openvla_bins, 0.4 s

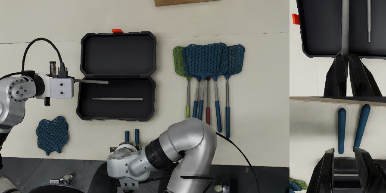R -32 149 810, 15 -3 99, -99 9 15, 26. L -205 -44 780, 54 -14 83, -4 98 20, 7. Camera 864, -17 -22 -96

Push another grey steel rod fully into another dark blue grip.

131 132 141 129 129 126 82 128 128 128 128 128 128 0
